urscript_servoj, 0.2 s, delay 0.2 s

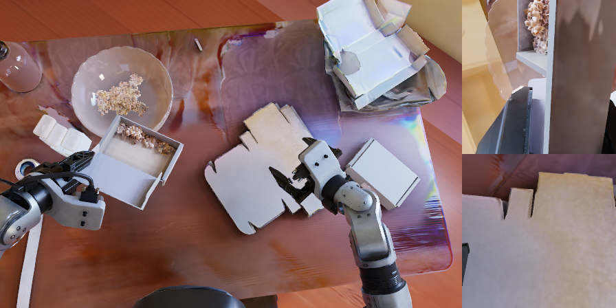R joints -22 -46 2 -13 28 41 37, 320 -155 98, 61 55 -57, 67 -74 0, 81. L joints -83 116 -82 -29 -13 -10 -27, 276 191 189, 60 -40 -70, -64 28 -71, 20. Camera 150 6 858, 22 -6 -97, 3 -100 7
servoj([-0.3894, -0.8005, 0.0380, -0.2351, 0.4966, 0.7207, 0.6483]) # right
rq_move(3) # right
servoj([-1.4441, 2.0327, -1.4256, -0.5030, -0.2191, -0.1804, -0.4648]) # left
rq_move(193) # left

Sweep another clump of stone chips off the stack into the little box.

rq_move(0) # right
servoj([-1.4369, 2.0343, -1.4267, -0.4949, -0.2206, -0.1782, -0.4681]) # left
rq_move(207) # left
